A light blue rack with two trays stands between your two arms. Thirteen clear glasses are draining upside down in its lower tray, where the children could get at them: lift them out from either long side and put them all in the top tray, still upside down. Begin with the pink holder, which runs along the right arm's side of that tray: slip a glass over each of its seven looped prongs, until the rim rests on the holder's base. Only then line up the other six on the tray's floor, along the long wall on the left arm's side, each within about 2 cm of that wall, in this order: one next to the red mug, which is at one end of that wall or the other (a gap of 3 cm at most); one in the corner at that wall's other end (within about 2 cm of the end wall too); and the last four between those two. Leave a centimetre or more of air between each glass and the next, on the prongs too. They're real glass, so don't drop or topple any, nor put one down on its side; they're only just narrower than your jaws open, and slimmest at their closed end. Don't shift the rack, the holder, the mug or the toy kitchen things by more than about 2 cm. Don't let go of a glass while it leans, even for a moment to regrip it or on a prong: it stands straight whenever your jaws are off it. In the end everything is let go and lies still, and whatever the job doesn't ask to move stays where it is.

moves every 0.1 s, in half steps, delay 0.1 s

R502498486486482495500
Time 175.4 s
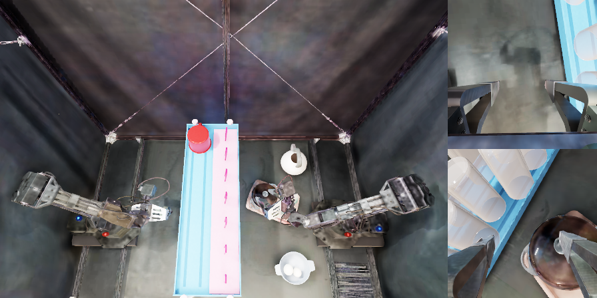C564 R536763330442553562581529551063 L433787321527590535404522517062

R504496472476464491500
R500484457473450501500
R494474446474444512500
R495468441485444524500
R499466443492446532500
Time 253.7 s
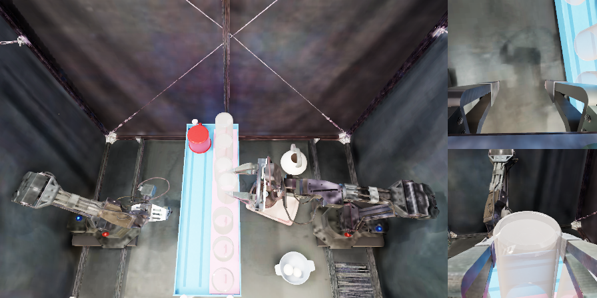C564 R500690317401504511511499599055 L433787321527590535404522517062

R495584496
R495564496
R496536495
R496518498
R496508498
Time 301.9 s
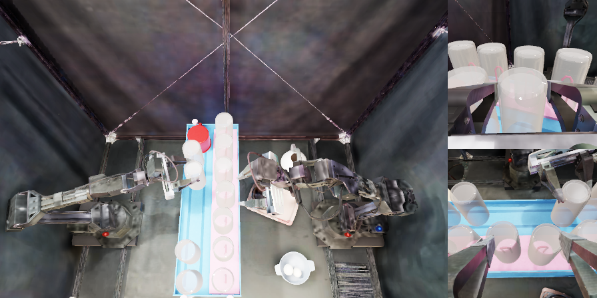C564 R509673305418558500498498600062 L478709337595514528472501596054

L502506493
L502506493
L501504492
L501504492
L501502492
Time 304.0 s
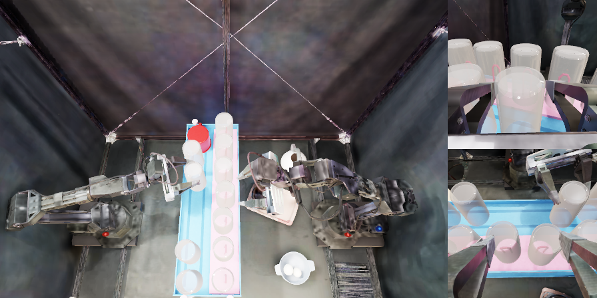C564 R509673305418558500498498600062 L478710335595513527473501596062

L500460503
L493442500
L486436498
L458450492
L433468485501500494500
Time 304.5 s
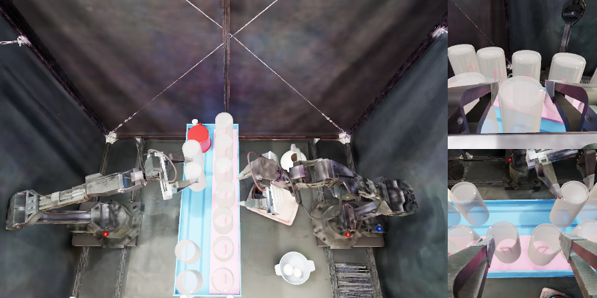C564 R509673305418558500498498600062 L476704335595515527473501596062

L402484477502500493500
L379502474
L385512485502494493500
L403522499501490492500
L437556526500482497500
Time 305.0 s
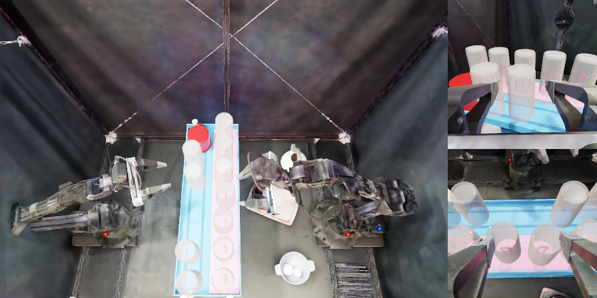C564 R509673305418558500498498600062 L455702330596509527473501596062

L462584549498474501500
L481602577500466500500
L489606591505462496500
L497614598504462495500
L503620596504466495500
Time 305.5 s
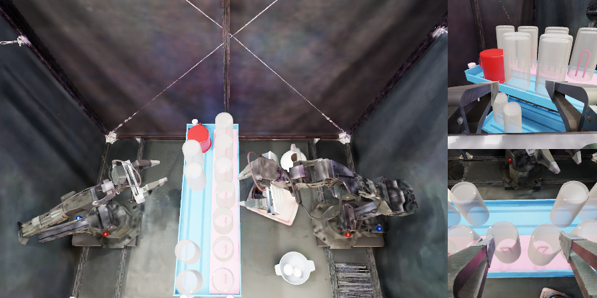C564 R509673305418558500498498600062 L447721343588507547453502588062

L514620577502476496500
L522616561503482498500
L534608537502494499500
L540604522
L546596505502508499500
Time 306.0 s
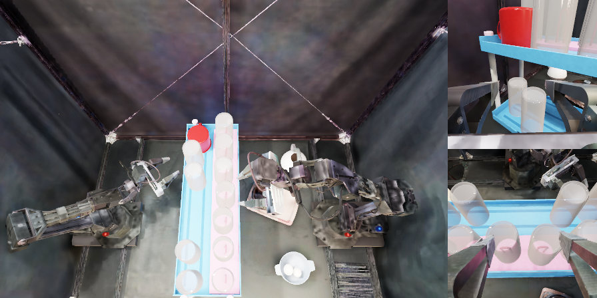C564 R509673305418558500498498600062 L453749357581505559441502581062

L550590490502512499500
L537568486502512499500
L526546488502508499500
L512520496
L506504498
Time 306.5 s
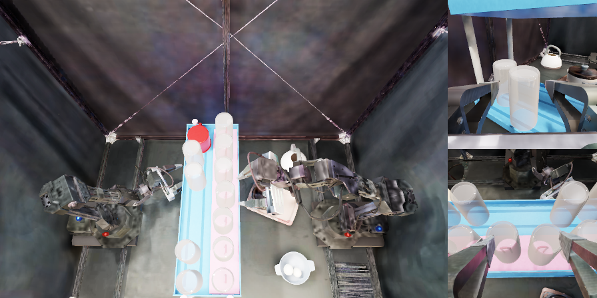C564 R509673305418558500498498600062 L461763355585506553447501585062

L501494502
L501492504
L500492503
L500492503
L500492503
L501492502
L501494502
hold
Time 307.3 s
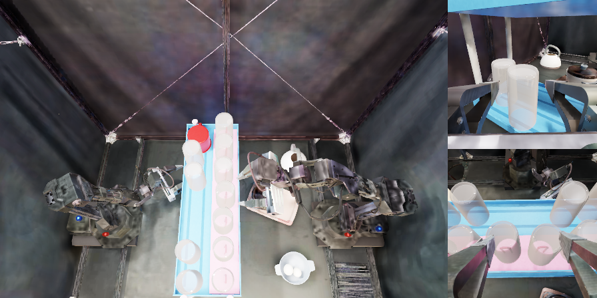C564 R509673305418558500498498600062 L461763355585505553447502585062

hold
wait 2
L516506511
L533512520
L552514531
L561512537
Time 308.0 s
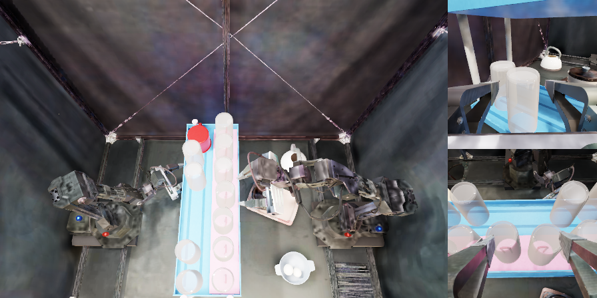C564 R509673305418558500498498600062 L465763357585504553447501585062

L557514535
L550514530
L531522517
L516530508
L506522501
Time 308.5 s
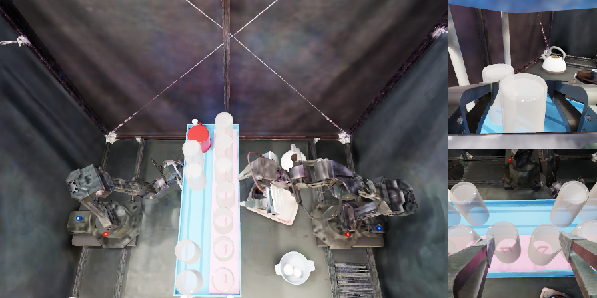C564 R509673305418558500498498600062 L475767364585504553447501585062

L503510500
L502504499500500500479
L502502499500500500479
L500502500499500498487
L500502500500502500487
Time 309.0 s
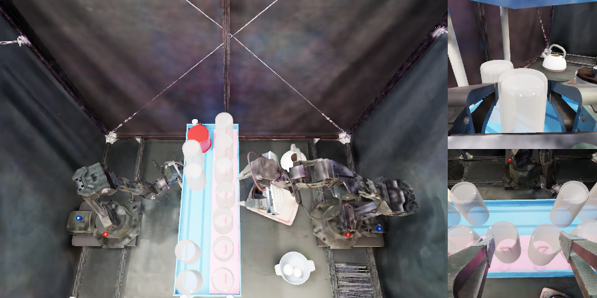C564 R509673305418558500498498600062 L475768364585504553447501585055

L497484500498500501487
L496466498
L487442500
L480424497
L447434493502494499490
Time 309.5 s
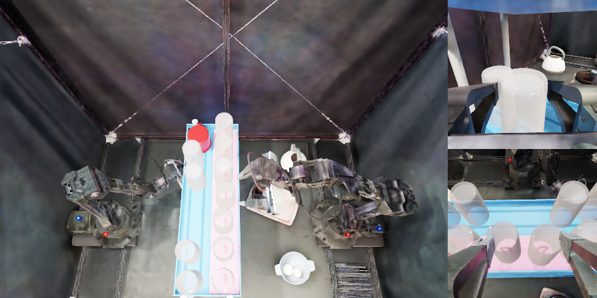C564 R509673305418558500498498600062 L475762363585505553447501585055

L417450490500490500490
L385456485500484500490
L366454479500480500490
L382444464500488500490
L406438453
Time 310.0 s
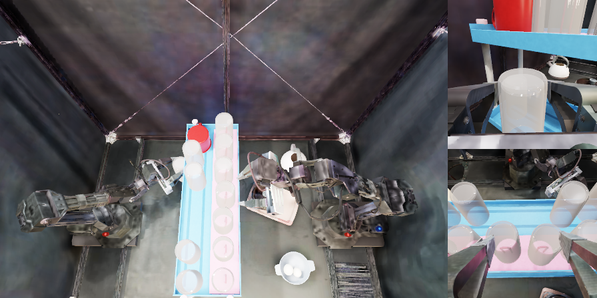C564 R509673305418558500498498600062 L455749359580504559441502580055

L443418435500510503490
L472402421498522504490
L492380410500530503490
L497364407500534500490
L498360406500538500490
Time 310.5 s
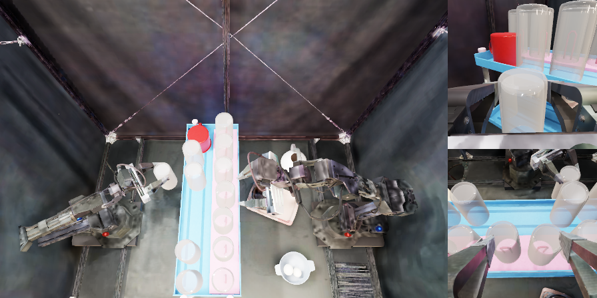C564 R509673305418558500498498600062 L445729343587505549451502587055

L499358407500540500490
L513372405500542500490
L524384403500546500490
L553416399500546500490
L576444399500546500490
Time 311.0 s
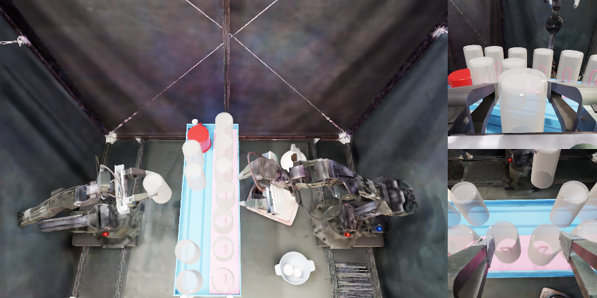C564 R509673305418558500498498600062 L448702322598504519481502598055

L597474400501542502490
L608488407503534500490
L605496417500526500490
L597494423500522497490
L575494443500516497490
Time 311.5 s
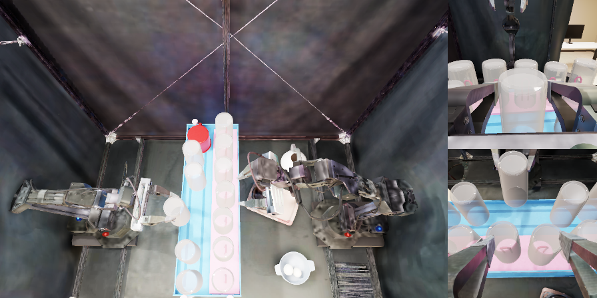C564 R509673305418558500498498600062 L470699299599506488512502599055

L555494460500510497490
L530506480499504496490
L516522491
L506532498
L504540499
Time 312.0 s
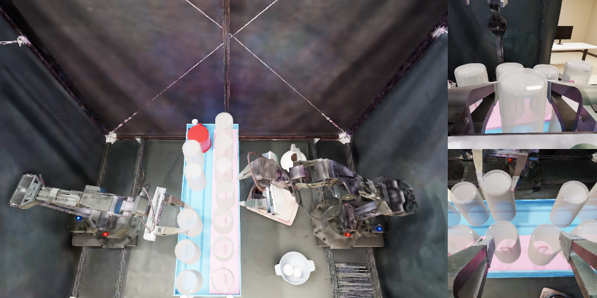C564 R509673305418558500498498600062 L476701293599505484516502599055

L506528501
L506514501
L504506502
L504504502
L504504502
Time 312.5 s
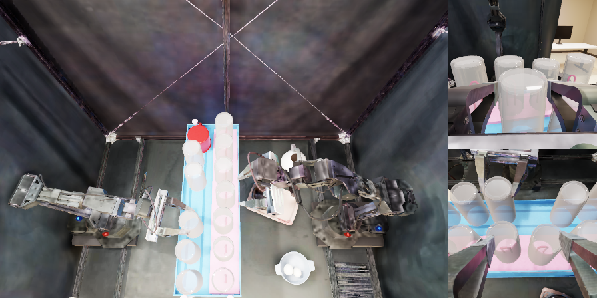C564 R509673305418558500498498600062 L477705293599504483516503599055

L504502502
L504502502
hold
hold
hold
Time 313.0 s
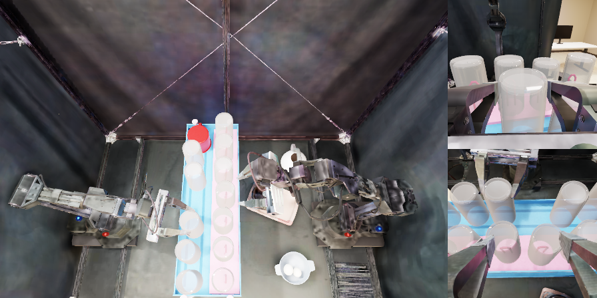C564 R509673305418558500498498600062 L477706293599505483516502599055

hold
L502508506
L503516510500496500490
L503518508
L501514504
L500510500
L500508500
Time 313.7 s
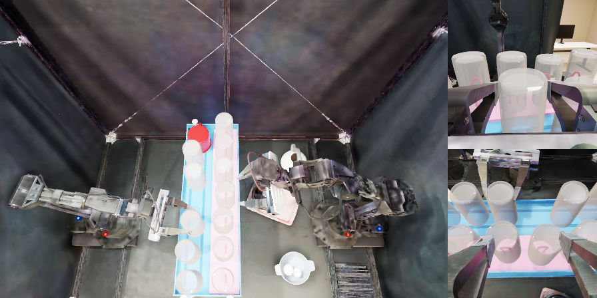C564 R509673305418558500498498600062 L477708294599505485515502599055

L500508500
L500510500
L500508500
hold
hold
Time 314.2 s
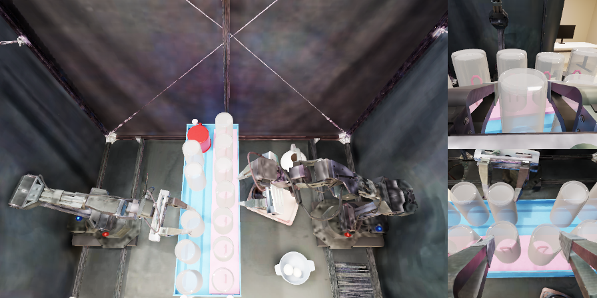C564 R509673305418558500498498600062 L477709294599504485515502599055

hold
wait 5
L500502500501500502514
L500502500501500502509
L500500500500500500507
hold
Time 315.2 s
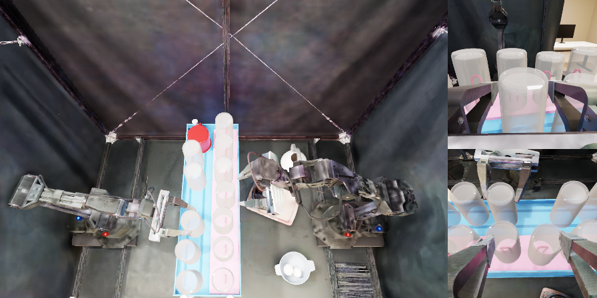C564 R509673305418558500498498600062 L477709294599505485515502599062

L500480497
L500462497
L493446498500502500500
L486436501
L458452507499500496500
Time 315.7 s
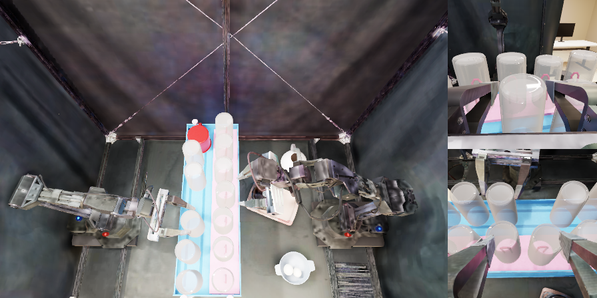C564 R509673305418558500498498600062 L477705294599506484515502599062

L431472515500500493500
L403494524498496491500
L389516530498494494500
L407536546501486494500
L432550559502478496500
